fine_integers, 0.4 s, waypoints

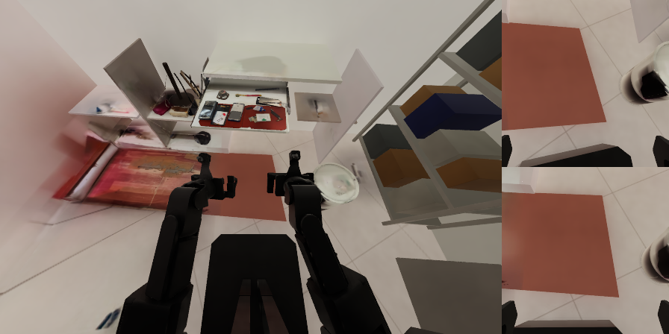R 434 -103 134, 65 0 -76, 0 -100 0, 99. L 425 124 133, 62 -31 -72, -17 -95 26, 99. Base. Camera 217 23 593, 50 0 -87, 0 -100 0
43412,-10321,13418,29426,-21,10916,9887,42534,12399,13335,26543,-926,9803,9923,0,0,0

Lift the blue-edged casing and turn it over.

43419,-10288,13435,29398,-116,11033,9886,42587,12494,13305,26556,-867,9816,9923,1967,481,-16
